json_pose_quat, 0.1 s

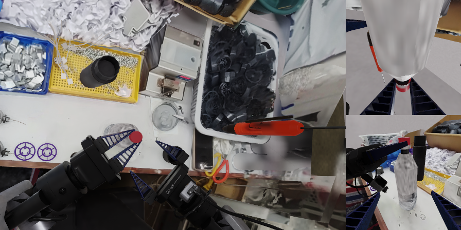R 228 -42 129, 70 71 -9, 71 -70 -1, 103. L 285 13 209, 56 -79 24, 82 58 0, 26. Camera 302 201 803, 5 -43 -90, -2 -90 43
{"right": {"position": [0.228, -0.042, 0.129], "rotation": [0.262, -0.681, -0.282, -0.623], "gripper": 0.103}, "left": {"position": [0.285, 0.013, 0.209], "rotation": [0.699, 0.282, 0.547, -0.364], "gripper": 0.026}}

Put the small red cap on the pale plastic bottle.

{"right": {"rotation": [0.262, -0.682, -0.281, -0.623]}, "left": {"position": [0.286, 0.012, 0.205], "rotation": [0.699, 0.283, 0.546, -0.365], "gripper": 0.000}}
